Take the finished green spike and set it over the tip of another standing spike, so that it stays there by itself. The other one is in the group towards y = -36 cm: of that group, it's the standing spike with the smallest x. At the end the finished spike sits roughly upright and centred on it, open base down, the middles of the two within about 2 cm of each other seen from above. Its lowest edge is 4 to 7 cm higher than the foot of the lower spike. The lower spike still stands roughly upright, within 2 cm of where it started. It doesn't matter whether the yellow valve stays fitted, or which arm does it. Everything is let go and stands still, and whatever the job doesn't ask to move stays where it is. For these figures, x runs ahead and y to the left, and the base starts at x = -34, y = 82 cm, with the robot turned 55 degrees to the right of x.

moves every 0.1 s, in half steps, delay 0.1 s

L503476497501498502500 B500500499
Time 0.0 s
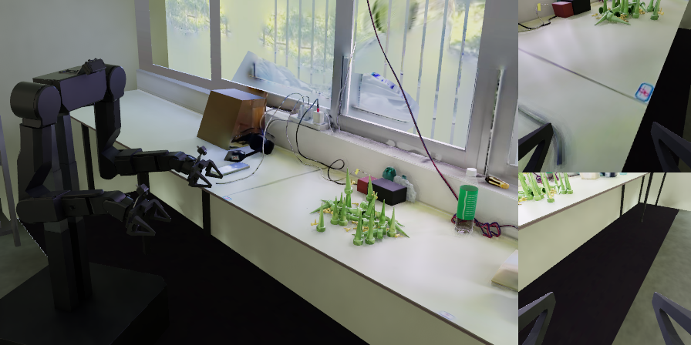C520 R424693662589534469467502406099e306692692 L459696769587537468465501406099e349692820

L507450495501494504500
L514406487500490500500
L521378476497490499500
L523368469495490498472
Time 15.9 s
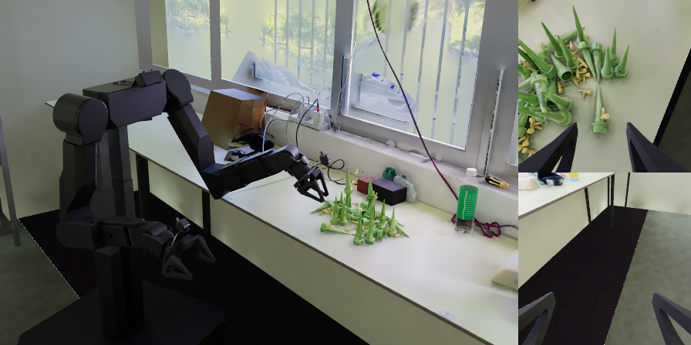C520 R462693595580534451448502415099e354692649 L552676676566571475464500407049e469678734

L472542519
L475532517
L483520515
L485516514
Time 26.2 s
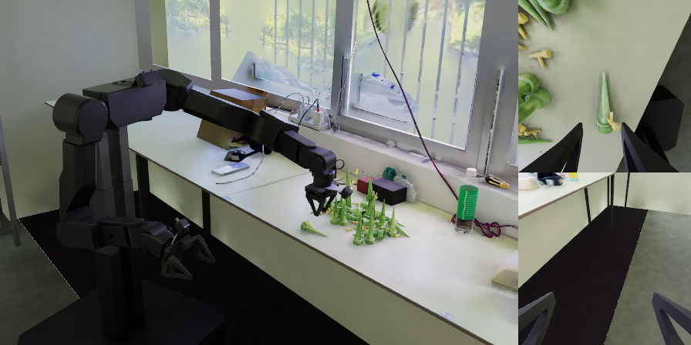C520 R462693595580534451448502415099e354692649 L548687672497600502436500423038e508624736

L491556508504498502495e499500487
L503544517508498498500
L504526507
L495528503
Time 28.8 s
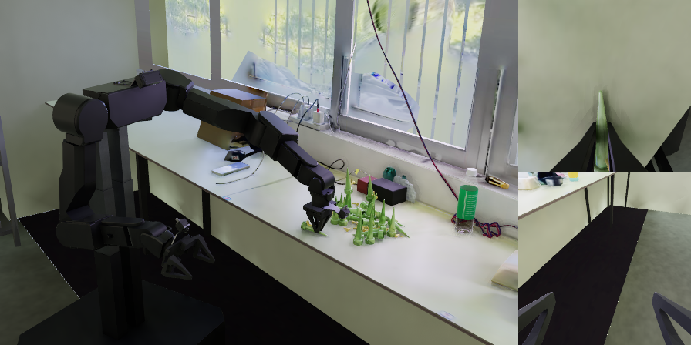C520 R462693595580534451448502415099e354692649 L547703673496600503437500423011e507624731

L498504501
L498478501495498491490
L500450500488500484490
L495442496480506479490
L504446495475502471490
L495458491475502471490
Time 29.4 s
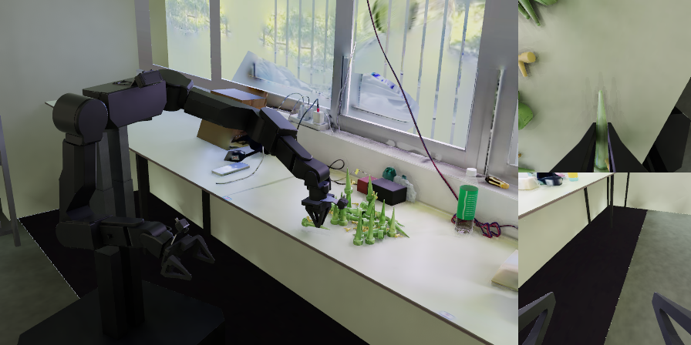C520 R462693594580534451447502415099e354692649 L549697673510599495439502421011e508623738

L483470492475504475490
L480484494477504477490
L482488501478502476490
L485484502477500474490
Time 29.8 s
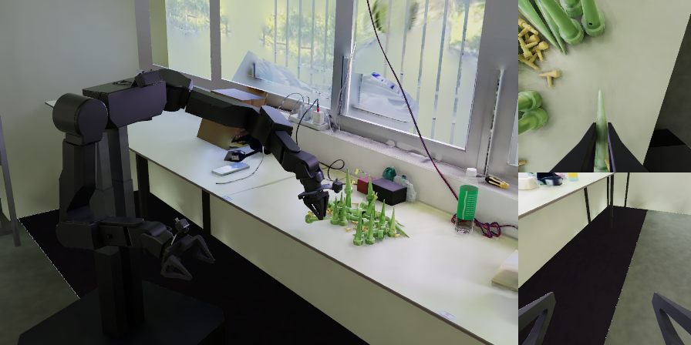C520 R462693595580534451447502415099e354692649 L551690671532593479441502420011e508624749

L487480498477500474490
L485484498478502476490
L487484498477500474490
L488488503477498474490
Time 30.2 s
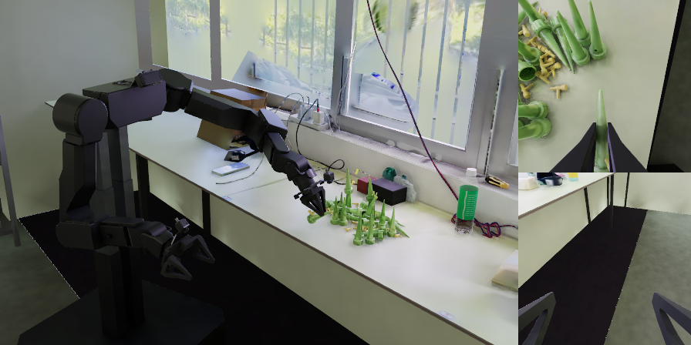C520 R462693594580534451447502415099e354692649 L551686670551579466443502418011e506630756

L488492503480500475490
L488496503480500475490
L490494503479498473490
L491498508482498474490
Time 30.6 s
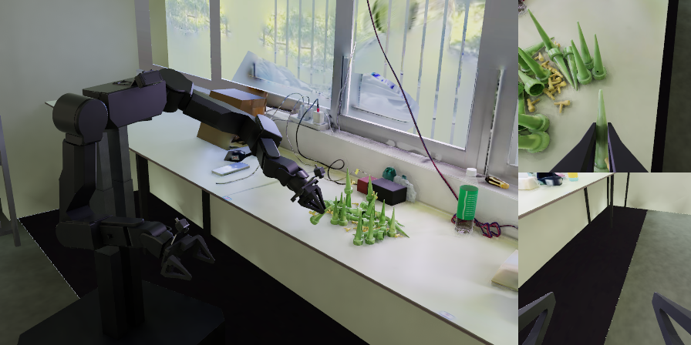C520 R462693594580534451447502415099e354692649 L552683669568559456445502417011e503637760

L491498505482498474490
L493496504481498472490
L491498501480498475490
L491504501481498476490
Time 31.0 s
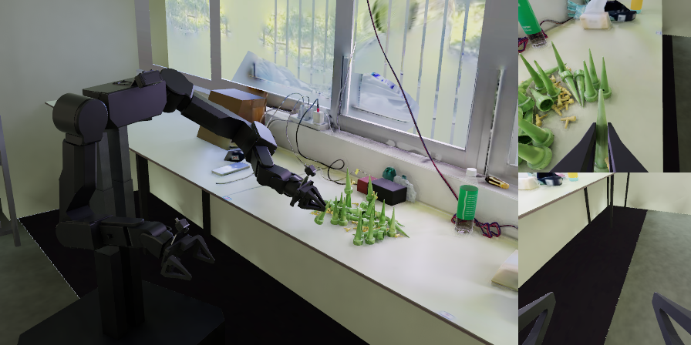C520 R462693595580534451447502415099e354692649 L553681671580535451447503415011e499644763

L492504495481498472490
L498510501483494475490
L501514506484494477490
L503510505487496482490e472540496
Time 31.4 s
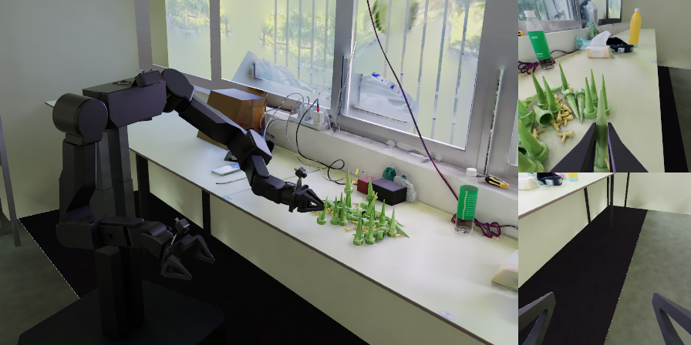C520 R462693595580534451447502415099e354692649 L552679669586510449449501414011e494652762

L504512507491496489490e476532496
L502510508495496496490
L501510506
L500502504
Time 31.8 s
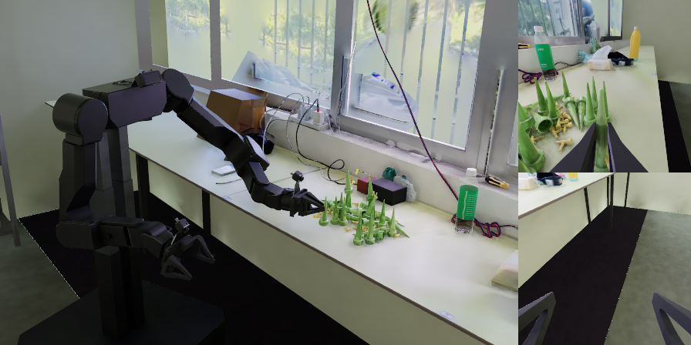C520 R462693595580534451447502415099e354692649 L553680670587500450450501413011e491657761

L500502504
hold
L499502503
L499504503
L498504501
hold
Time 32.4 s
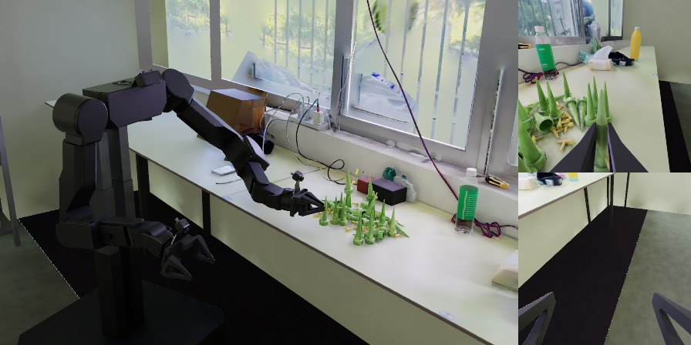C520 R462693595580534451447502415099e354692649 L553680670587500450450500413011e491658762

hold
hold
L509472495499502498490
L519444489497502495490
L534402479494504490490
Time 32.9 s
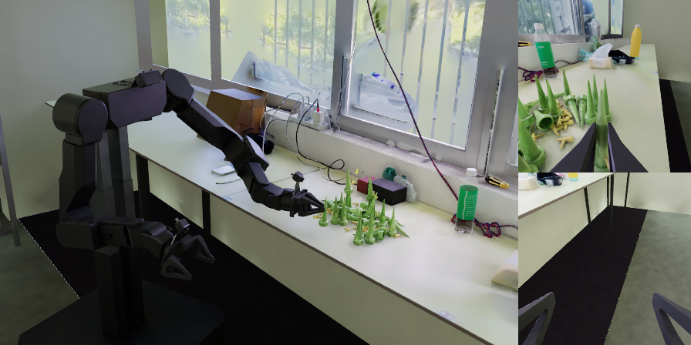C520 R462693595580534451447502415099e354692649 L553681670587501450450501413011e491657761

L547370466492506486490
L556384466492506486490
L560420468495502491490
L564458478e516480465
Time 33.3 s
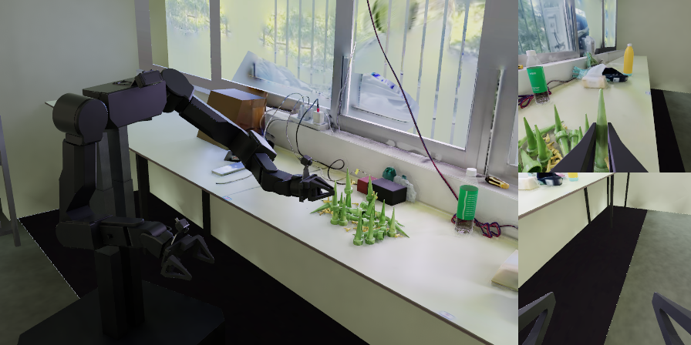C520 R462693595580534451447502415099e354692649 L561663663584494447447500415011e496651758

L541474482e509490473
L535482481
L540488481
L543490483
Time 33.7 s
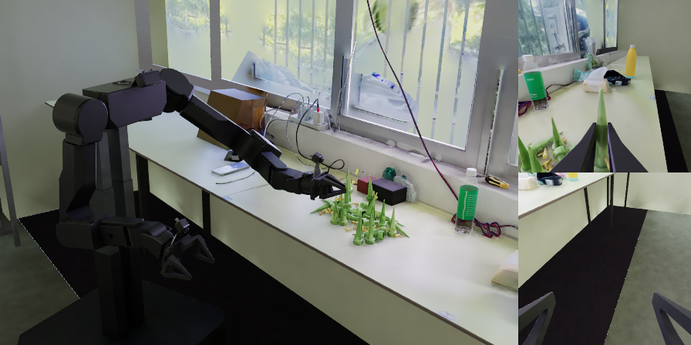C520 R462693594580534451447502415099e353692649 L568661659585494447447500415011e498648752

L535488484
L526488489
L522492494
L516492492
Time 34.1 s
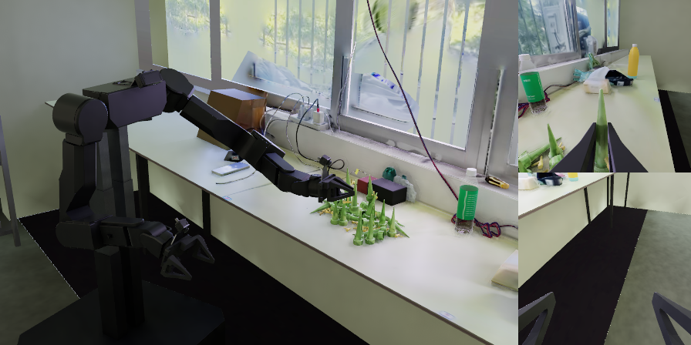C520 R462693594580534451447502415099e353692649 L574662656585495448448501415011e499647747

L516496492
L515494491
L516492492
L515490493
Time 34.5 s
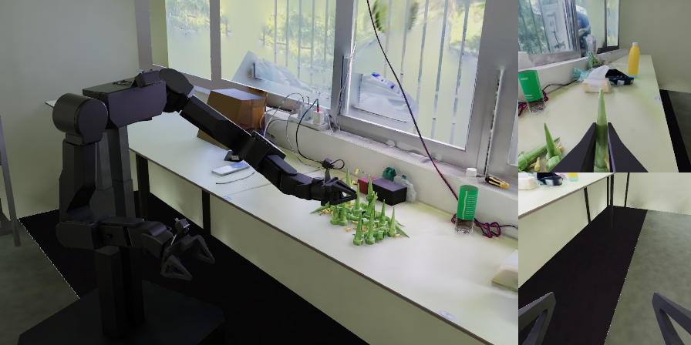C520 R462693594580534451447502415099e353692649 L575664655585495448448501415011e499647745

L511486495
L510482497
L507480496
L507480496
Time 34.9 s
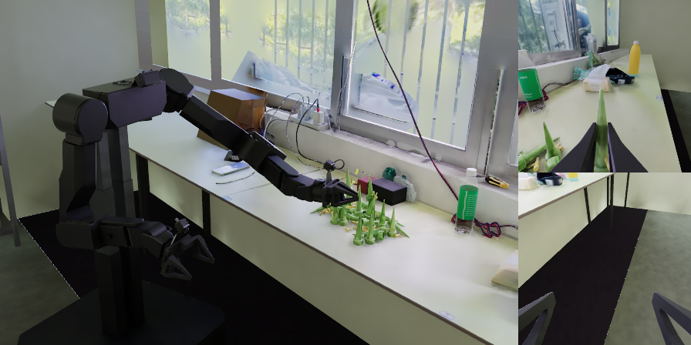C520 R462693594580534451447502415099e353692649 L576665655585495448448501415011e499647744

L504480495
L504480495496502498504
L504482495
L503492501500500500490
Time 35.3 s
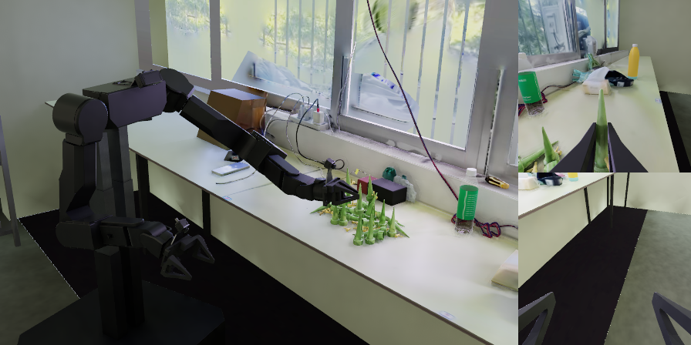C520 R462693594580534451447502415099e353692649 L577663654585494447447500415011e500647744

hold
L500498500500500500504
hold
L498504501499500498490
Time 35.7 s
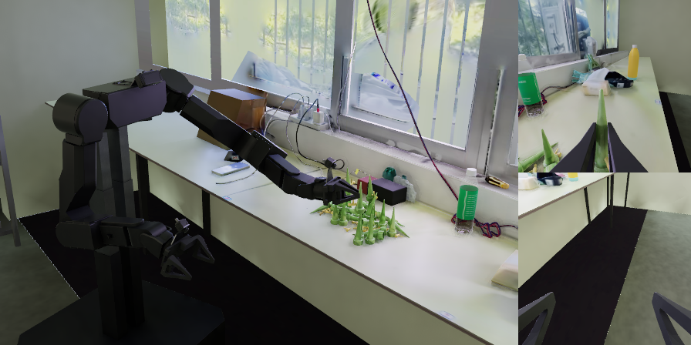C520 R462693594580534451447502415099e353692649 L577662654585493447447500415011e500646744

L498510501
L499514503501500502504
L499522503
L497524499501500502490
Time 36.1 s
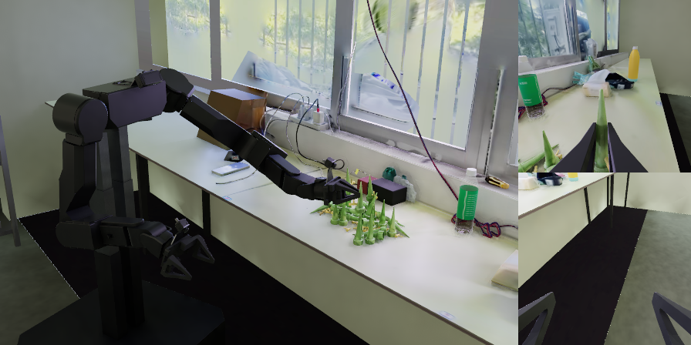C520 R462693594580534451447502415099e353692649 L577662655585492447447500415011e500646744

L499526503
L496528500502500503504
L496530500
L496530500502500503490
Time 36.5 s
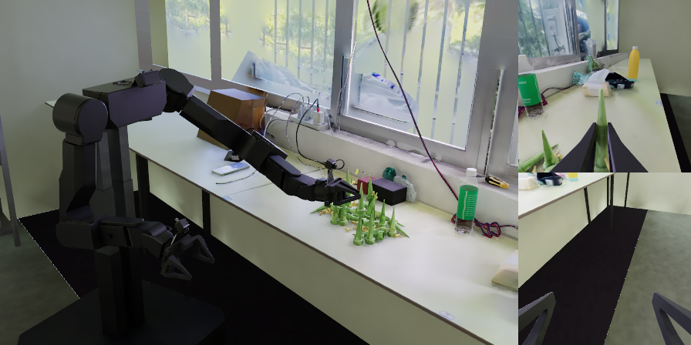C520 R462693594580534451447502415099e353692649 L578663655585492447447501415011e500647743

L494534501
L494536501502500503504
L494538501
L494538501502498503490
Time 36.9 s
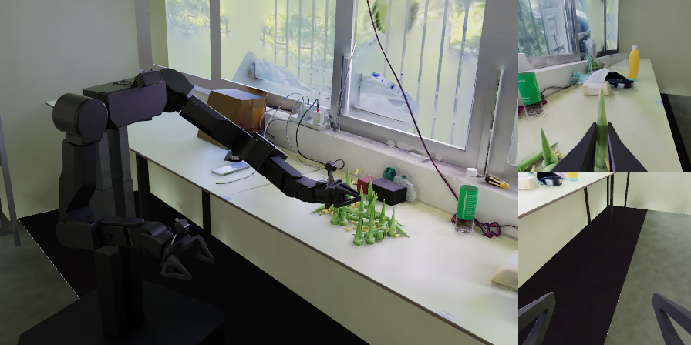C520 R462693594580534451447502415099e353692649 L578665654585491447447501415011e499647742

L494538501
L494536501502500503504
L493530504
L494524506502500503490
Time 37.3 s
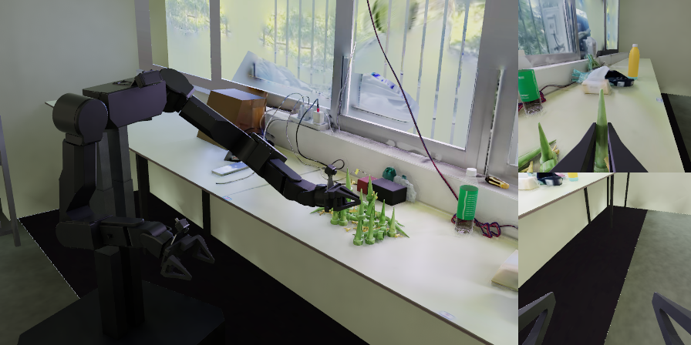C520 R462693594580534451447502415099e353692649 L578668654585491448447501415011e499648741

L495522503
L496522505502500503504
L496522505
L495518503502500503490
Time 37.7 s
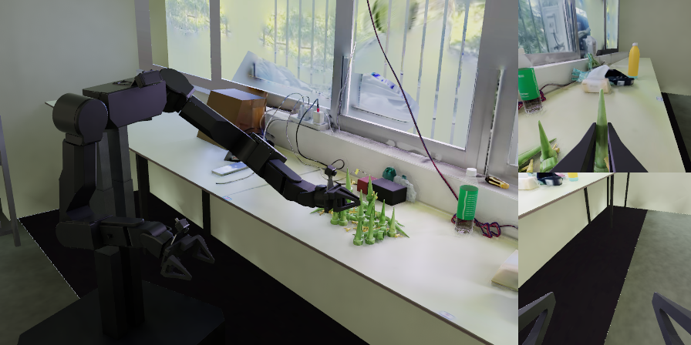C520 R462693594580534451447502415099e353692649 L578669654585492447447500415011e499648741

L497508502
L500500500500500500504
hold
L500500500500500500490
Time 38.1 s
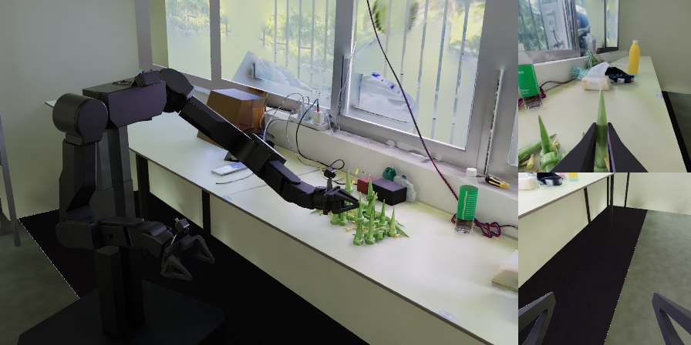C520 R462693594580534451447502415099e353692649 L577670655585493447447500415011e498649741

L500506500
L499514498500500500504
L499516498
L498518497501500502490
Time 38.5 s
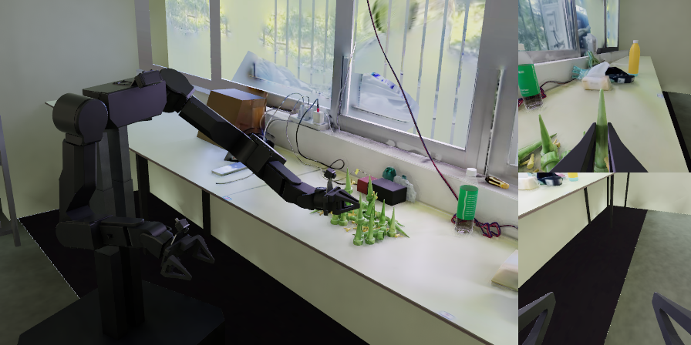C520 R462693594580534451447502415099e353692649 L577672655585493447447501415011e498649741

L498512497
L499508498500500500504
L498506497500500500534
L497506499500500500533
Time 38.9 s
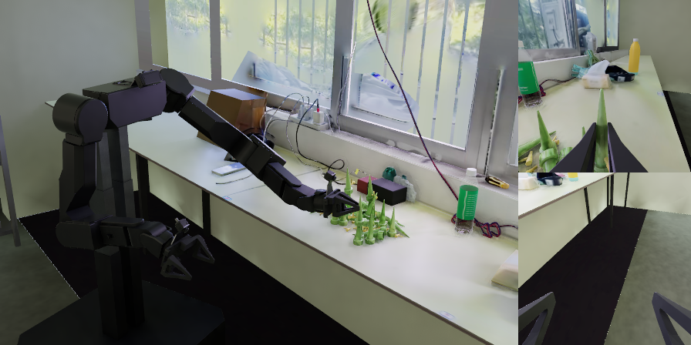C520 R462693594580534451447502415099e353692649 L578673655585493448447501415016e498650740

L496504498500500500522
L496502498500500500505
L498502497
L498500497
